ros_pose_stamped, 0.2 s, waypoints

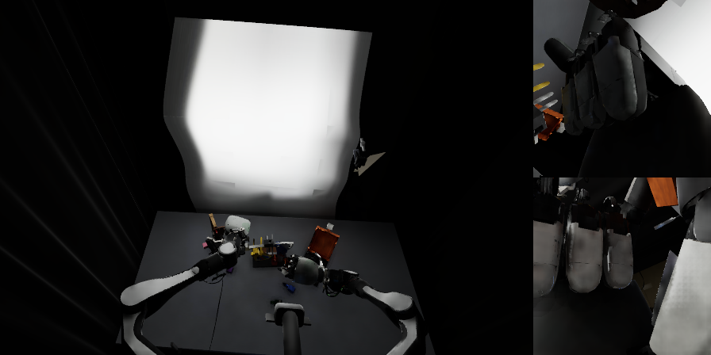R 445 -48 106, 11 61 -78, 4 -79 -61, 19, tips 32 97 74, 33 51 79, 25 75 10, 40 75 -2, 55 74 -17. L 528 146 152, 4 -48 -88, 100 0 5, 44, tips 33 -109 71, 34 -39 74, 16 -73 11, 30 -72 -4, 44 -72 -18. Camera -44 45 1166, 68 1 -73, 5 -100 3
right_pose: {position: {x: 0.4452, y: -0.0477, z: 0.1061}, orientation: {x: -0.944, y: 0.000, z: -0.057, w: 0.326}}
right_gripper: {position: 0.0192}
right_thumb: {thumb_x: 0.0315, thumb_y: 0.0973, thumb_z: 0.0737}
right_index: {index_x: 0.0329, index_y: 0.0514, index_z: 0.0788}
right_middle: {middle_x: 0.0249, middle_y: 0.0748, middle_z: 0.0099}
right_ring: {ring_x: 0.0401, ring_y: 0.0747, ring_z: -0.0017}
right_little: {little_x: 0.0551, little_y: 0.0742, little_z: -0.0174}
left_pose: {position: {x: 0.5285, y: 0.1464, z: 0.1524}, orientation: {x: 0.689, y: 0.681, z: -0.159, w: 0.190}}
left_gripper: {position: 0.0438}
left_thumb: {thumb_x: 0.0335, thumb_y: -0.1086, thumb_z: 0.0711}
left_index: {index_x: 0.0344, index_y: -0.0389, index_z: 0.0738}
left_middle: {middle_x: 0.0163, middle_y: -0.0728, middle_z: 0.0110}
left_ring: {ring_x: 0.0304, ring_y: -0.0724, ring_z: -0.0036}
left_little: {little_x: 0.0440, little_y: -0.0719, little_z: -0.0177}

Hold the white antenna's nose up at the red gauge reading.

right_pose: {position: {x: 0.4449, y: -0.0479, z: 0.1060}, orientation: {x: -0.944, y: 0.001, z: -0.057, w: 0.326}}
right_gripper: {position: 0.0020}
right_thumb: {thumb_x: 0.0315, thumb_y: 0.0975, thumb_z: 0.0738}
right_index: {index_x: 0.0329, index_y: 0.0513, index_z: 0.0789}
left_pose: {position: {x: 0.5300, y: 0.1454, z: 0.1526}, orientation: {x: 0.692, y: 0.679, z: -0.157, w: 0.188}}
left_gripper: {position: 0.0424}
left_index: {index_x: 0.0345, index_y: -0.0394, index_z: 0.0737}
